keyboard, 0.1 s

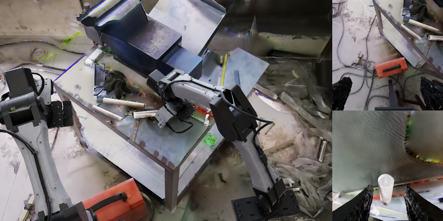R 64 1086 657, 27 94 21, -59 -1 81, 45. L -320 806 469, -8 89 45, 99 1 16, 94. Camera 1106, 0 85 52, 100 0 0

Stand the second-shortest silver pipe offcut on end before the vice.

R> f1 x12
